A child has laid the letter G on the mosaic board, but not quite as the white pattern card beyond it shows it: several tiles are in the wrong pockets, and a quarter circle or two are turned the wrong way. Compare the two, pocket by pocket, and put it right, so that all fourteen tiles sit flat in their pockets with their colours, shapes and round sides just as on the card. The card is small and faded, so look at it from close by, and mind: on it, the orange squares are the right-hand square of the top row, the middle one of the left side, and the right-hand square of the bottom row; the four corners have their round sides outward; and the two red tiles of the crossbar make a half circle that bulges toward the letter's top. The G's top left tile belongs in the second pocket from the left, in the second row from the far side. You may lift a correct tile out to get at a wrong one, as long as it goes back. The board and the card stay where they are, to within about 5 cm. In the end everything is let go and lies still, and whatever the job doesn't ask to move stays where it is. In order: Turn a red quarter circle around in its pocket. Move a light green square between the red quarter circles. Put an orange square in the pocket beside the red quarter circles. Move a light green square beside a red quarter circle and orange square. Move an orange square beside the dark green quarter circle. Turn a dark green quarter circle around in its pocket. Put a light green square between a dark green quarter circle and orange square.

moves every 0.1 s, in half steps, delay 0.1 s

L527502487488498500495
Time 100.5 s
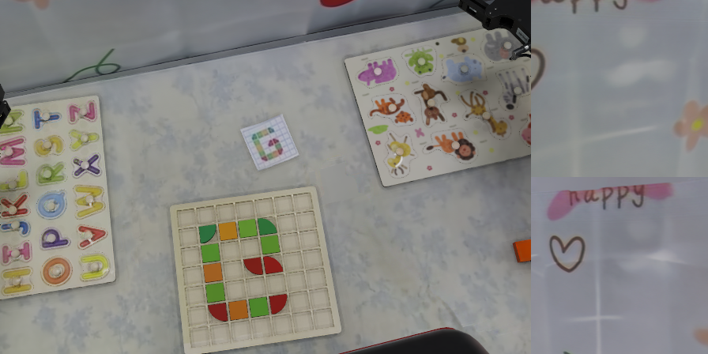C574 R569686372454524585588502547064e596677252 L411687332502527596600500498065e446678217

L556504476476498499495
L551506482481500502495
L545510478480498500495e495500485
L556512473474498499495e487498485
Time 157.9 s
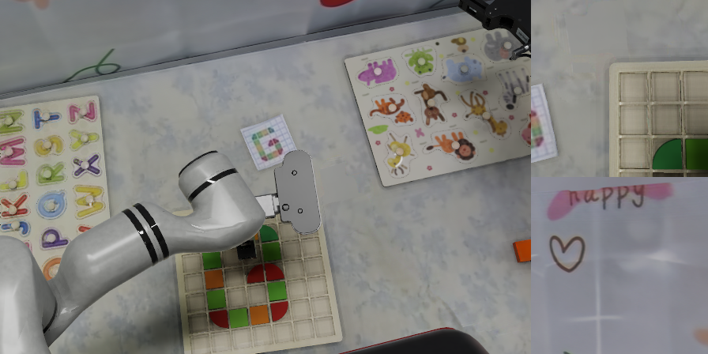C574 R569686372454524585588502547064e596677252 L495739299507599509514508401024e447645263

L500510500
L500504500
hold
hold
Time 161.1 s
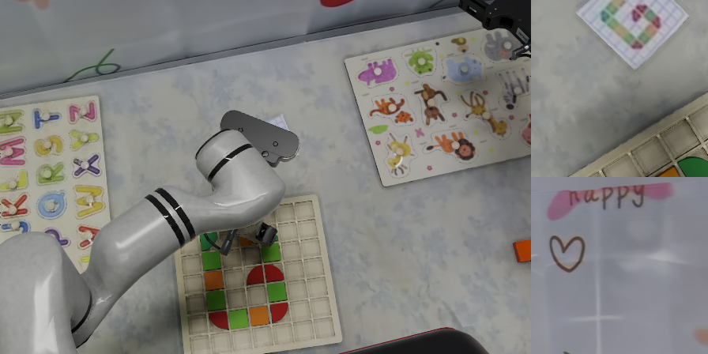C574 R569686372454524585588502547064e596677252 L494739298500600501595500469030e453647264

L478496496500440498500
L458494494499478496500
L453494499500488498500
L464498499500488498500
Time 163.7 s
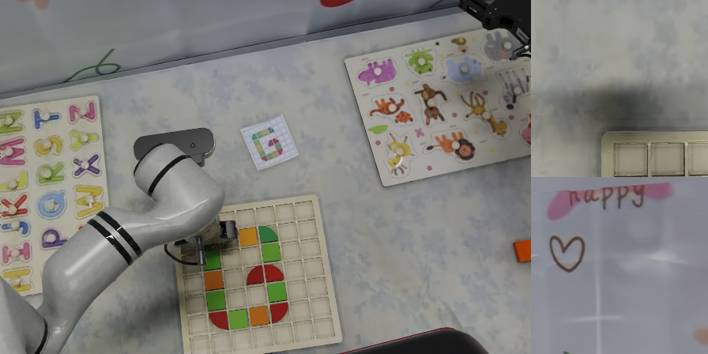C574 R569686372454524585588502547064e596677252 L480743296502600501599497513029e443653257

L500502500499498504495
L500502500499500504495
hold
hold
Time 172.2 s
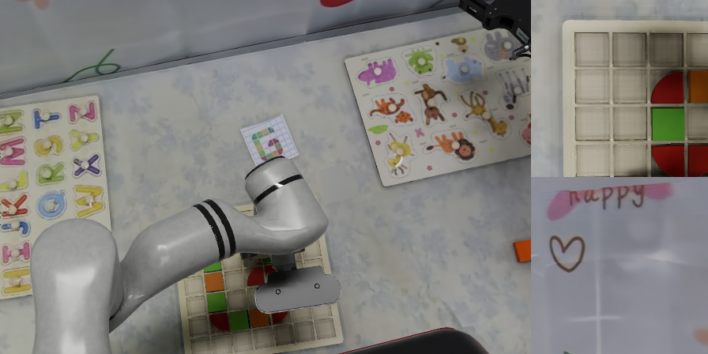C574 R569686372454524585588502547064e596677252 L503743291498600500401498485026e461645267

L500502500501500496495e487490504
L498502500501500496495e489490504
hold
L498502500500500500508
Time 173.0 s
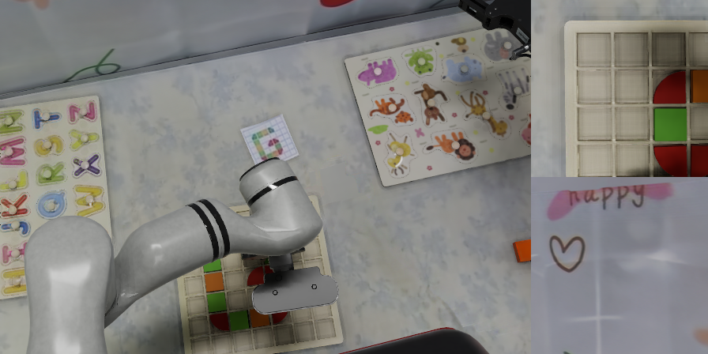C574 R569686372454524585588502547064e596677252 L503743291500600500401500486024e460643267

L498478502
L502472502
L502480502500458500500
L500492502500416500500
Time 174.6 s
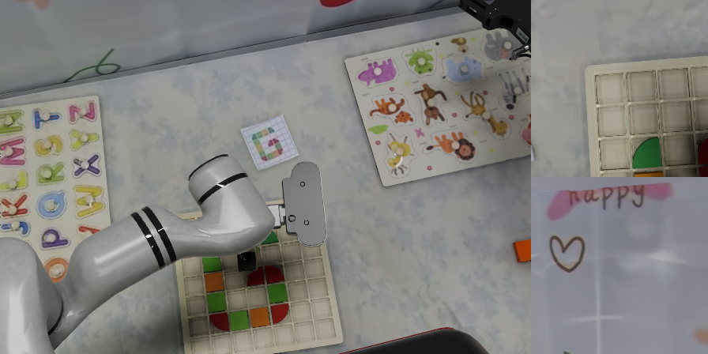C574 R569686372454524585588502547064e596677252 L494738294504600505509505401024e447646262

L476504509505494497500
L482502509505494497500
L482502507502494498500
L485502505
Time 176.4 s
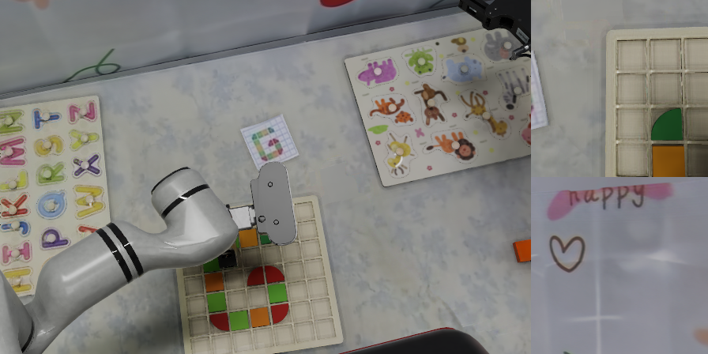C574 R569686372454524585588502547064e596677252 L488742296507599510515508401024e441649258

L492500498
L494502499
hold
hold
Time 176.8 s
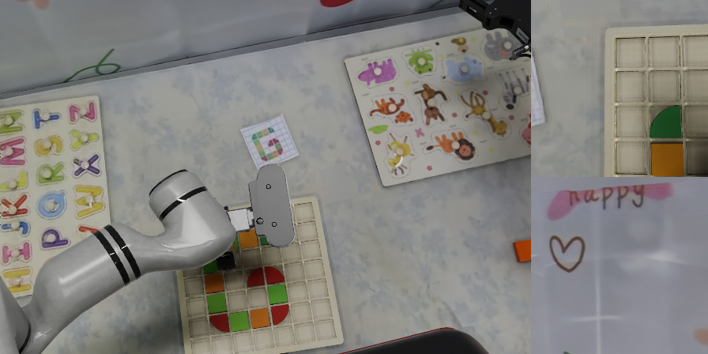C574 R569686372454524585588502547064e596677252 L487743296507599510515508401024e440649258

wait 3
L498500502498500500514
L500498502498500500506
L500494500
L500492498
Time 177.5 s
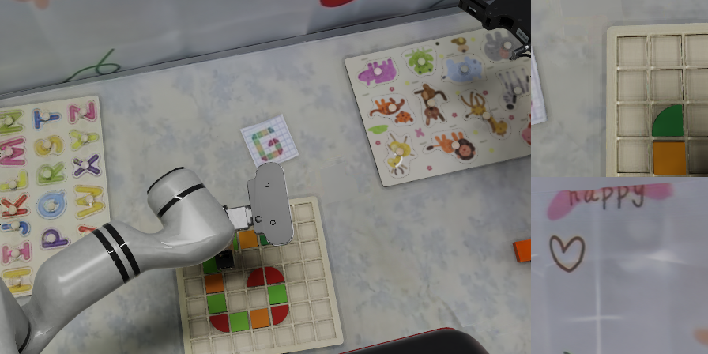C574 R569686372454524585588502547064e596677252 L487742296507599509515508401032e441648258

L500484502490500508500
L500474502480498516500
L505452495486500509534
L503438484496502501534
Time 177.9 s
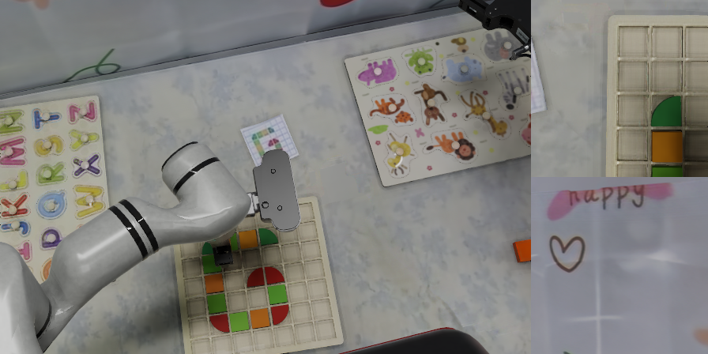C574 R569686372454524585588502547064e596677252 L486739295500600501516501401036e444645262

L479434473500502500523
L467436463500502500506
L456442446
L453444440
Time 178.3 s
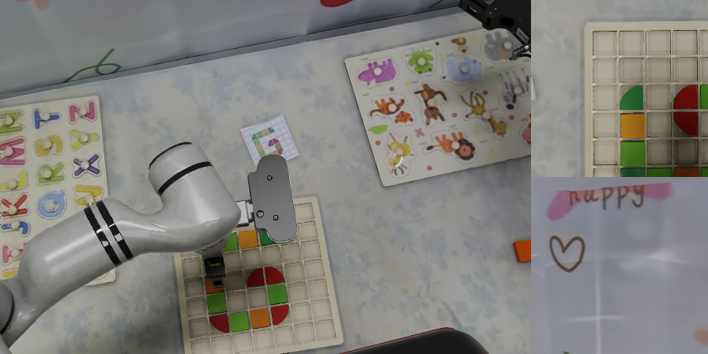C574 R569686372454524585588502547064e596677252 L483726288500600500514500401063e438640261

L456456444
L464470458
L472478468
L482484478
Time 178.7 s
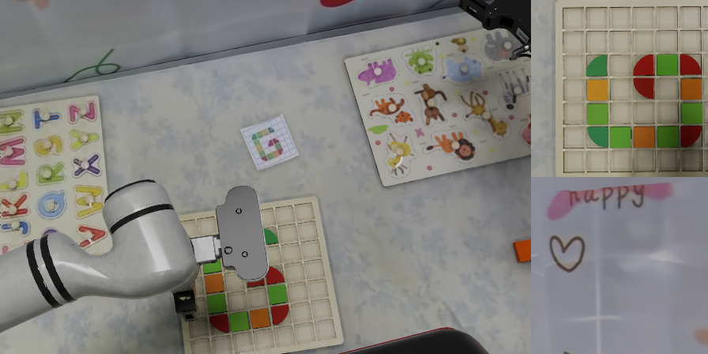C574 R569686372454524585588502547064e596677252 L475718277500600500514500401063e428636256

L485486483e483504484
L489488484e485504485
L489492485
L492492488
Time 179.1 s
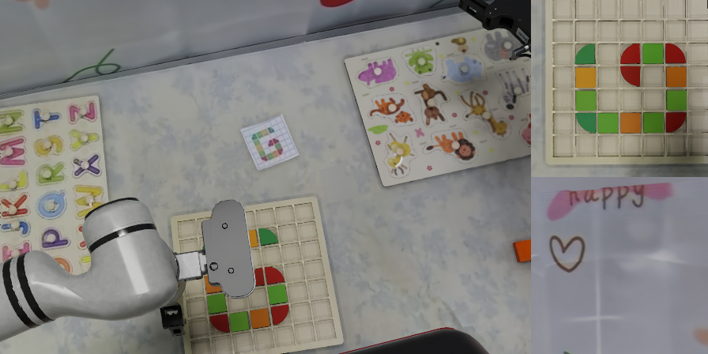C574 R569686372454524585588502547064e596677252 L472716273500600500515500401063e424636253

L492492490
L494492491
L492492490
L494492491
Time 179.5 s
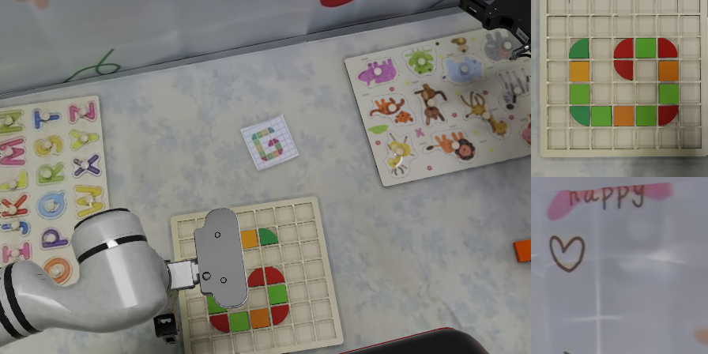C574 R569686372454524585588502547064e596677252 L470714270500600500515500401063e422635251

L495496497
L500498500
hold
hold
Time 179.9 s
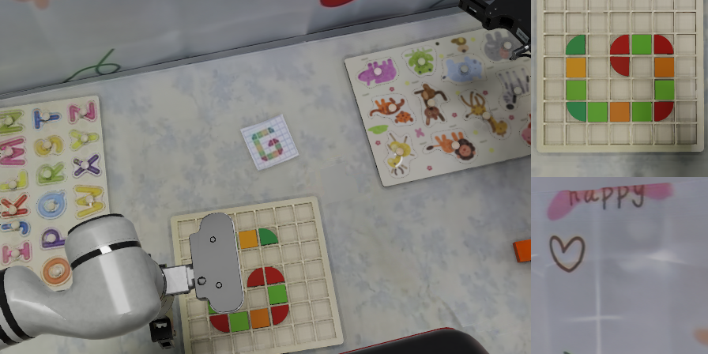C574 R569686372454524585588502547064e596677252 L469714269500600499515500401063e421634250

hold
hold
hold
hold
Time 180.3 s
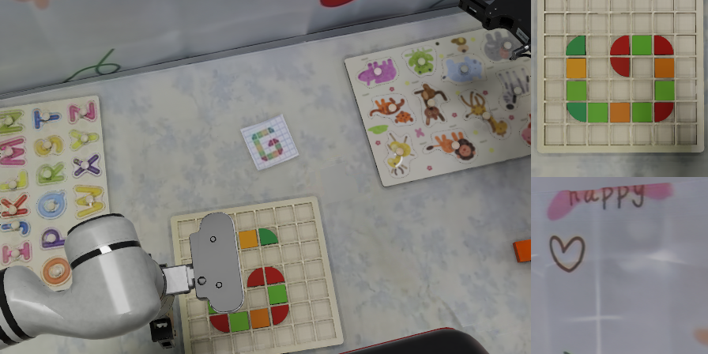C574 R569686372454524585588502547064e596677252 L470714269500600500515500401063e421634250

hold
hold
hold
hold
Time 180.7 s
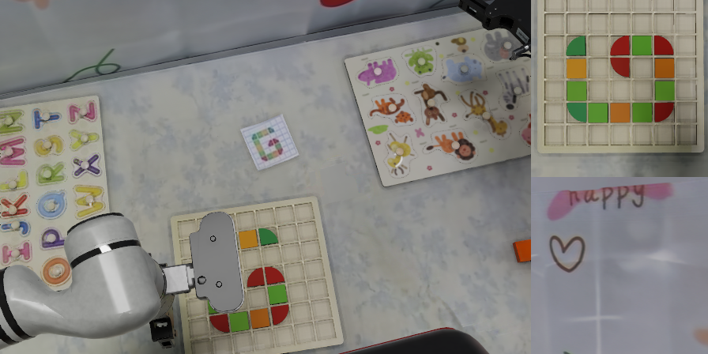C574 R569686372454524585588502547064e596677252 L470713269500600500515500401063e421634250

hold
hold
hold
hold
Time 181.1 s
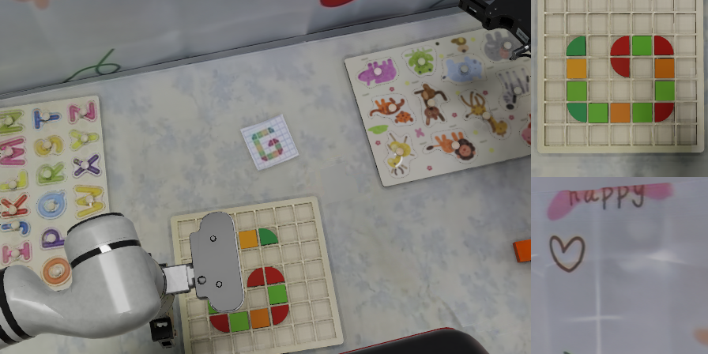C574 R569686372454524585588502547064e596677252 L470713269500600500515500401063e421634251

done
